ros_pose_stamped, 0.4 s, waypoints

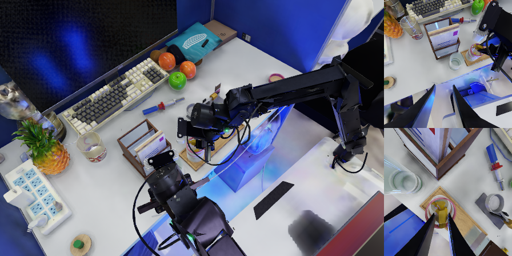R 322 110 100, 40 23 -89, 77 -61 19, 20. L 225 278 187, 62 -15 -77, -24 -97 0, 31. Camera 18 368 766, 44 -35 -83, -62 -78 0
right_pose: {position: {x: 0.3221, y: 0.1099, z: 0.1004}, orientation: {x: -0.865, y: -0.443, z: -0.237, w: 0.011}}
right_gripper: {position: 0.0202}
left_pose: {position: {x: 0.2246, y: 0.2780, z: 0.1870}, orientation: {x: 0.934, y: -0.115, z: 0.336, w: 0.041}}
left_gripper: {position: 0.0315}

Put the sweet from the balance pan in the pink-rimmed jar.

right_pose: {position: {x: 0.3221, y: 0.1099, z: 0.0984}, orientation: {x: -0.861, y: -0.450, z: -0.236, w: 0.010}}
right_gripper: {position: 0.0313}
left_pose: {position: {x: 0.2249, y: 0.2774, z: 0.1864}, orientation: {x: 0.935, y: -0.114, z: 0.334, w: 0.042}}
left_gripper: {position: 0.0322}
